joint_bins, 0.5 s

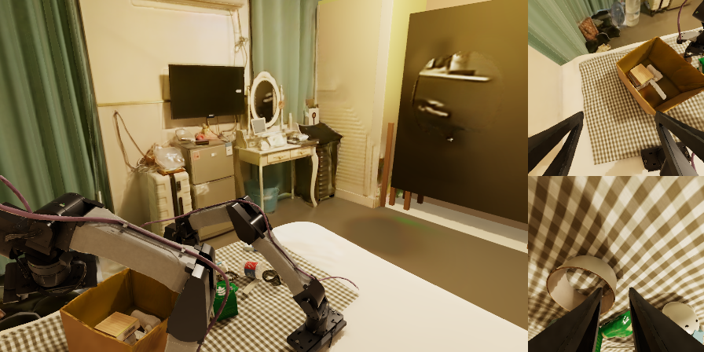R joints 19 137 114 -67 0 -21, 437 -82 35, -1 0 -100, 64 -77 0, 33. L joints 45 73 100 -88 30 54, 230 340 361, 65 -6 -76, -25 -96 -13, 90. Camera -439 409 772, 68 -66 -32, -69 -72 0

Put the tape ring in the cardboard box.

128 128 128 128 128 128 94 128 128 128 128 128 128 255
